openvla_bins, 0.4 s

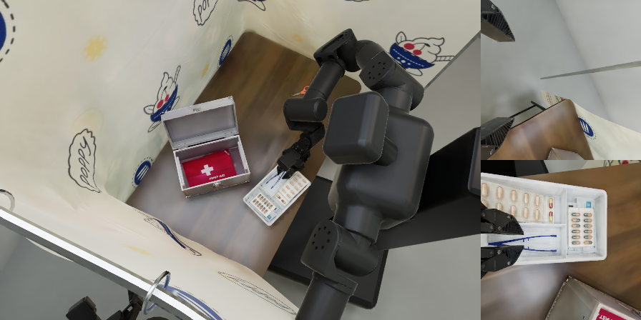R 160 49 1295, -28 55 79, -70 -68 22, 18. L -333 373 874, -36 -12 92, 78 -58 23, 108. Camera 1292, 0 -32 -95

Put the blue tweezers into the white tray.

128 128 129 129 129 128 77 128 128 128 128 128 128 255
